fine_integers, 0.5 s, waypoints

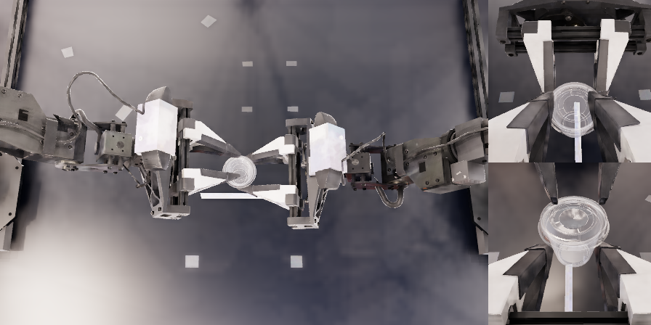R 10 -2 118, 0 96 -28, 100 0 1, 31. L 12 16 166, 1 -89 -46, -100 -1 0, 25. Camera -171 -6 814, 28 1 -96, 1 -100 -1
1004,-174,11801,-14104,-14181,-10714,3092,1230,1649,16559,15639,-15489,9478,2494

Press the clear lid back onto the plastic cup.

1004,-170,11803,-14107,-14187,-10709,2411,1039,1635,15553,15574,-15519,9469,1218
